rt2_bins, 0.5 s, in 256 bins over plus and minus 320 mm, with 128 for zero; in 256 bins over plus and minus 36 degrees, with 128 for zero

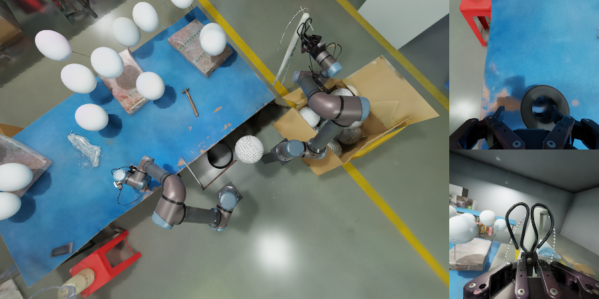R 522 -733 467, 98 -14 -15, -10 -96 25, 17. L 548 801 118, 2 28 -96, 100 -9 0, 88. Camera 134 157 1486, 12 -5 -99, -61 -79 -4

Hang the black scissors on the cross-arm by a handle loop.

0 128 128 128 128 129 128 87 128 128 128 128 128 128 1
